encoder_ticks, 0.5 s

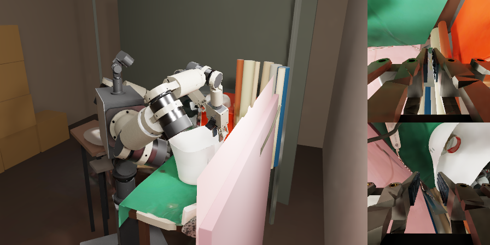R joints 64 42 132 98 140 -64 14, 328 -388 290, 29 42 -86, -33 89 32, 27. L joints -153 -89 -73 81 -40 -97 14, 554 104 199, 47 -53 -71, 75 66 -1, 6. Camera -230 -1394 766, 35 87 -34, 93 -37 0
2771,2522,3551,3160,3639,1320,2206,27,305,1034,1214,2968,1589,939,2204,6

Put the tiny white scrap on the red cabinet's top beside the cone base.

2771,2522,3551,3160,3639,1320,2206,27,330,1040,1200,3045,1723,1003,2088,2
